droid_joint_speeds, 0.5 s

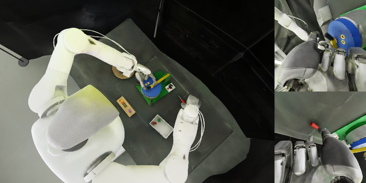R joints 78 -42 -6 65 -96 10 -9, 587 -228 56, 6 8 -99, -99 10 -5, 34, tips -51 -74 199, -48 -117 199, -27 -77 97, -7 -79 92, 11 -87 82. L joints 112 -29 -56 90 -16 -5 18, 444 16 152, -36 -75 -56, 90 -12 -41, 62, tips -56 58 198, -56 133 198, -27 78 99, -5 80 94, 13 85 84. Camera 222 -158 1119, 14 19 -97, 75 -66 -2

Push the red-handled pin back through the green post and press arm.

[0.00, 0.00, 0.00, 0.00, 0.00, 0.00, 0.00, 0.65, 0.000, 0.000, 0.000, 0.000, 0.000, 0.000, 0.000, 0.000, 0.000, 0.000, 0.000, 0.000, 0.000, 0.000, 0.000, -0.03, 0.01, 0.00, -0.02, 0.00, -0.02, 0.02, 0.34, 0.000, 0.000, 0.000, 0.000, 0.000, 0.000, 0.000, 0.000, 0.000, 0.000, 0.000, 0.000, 0.000, 0.000, 0.000]
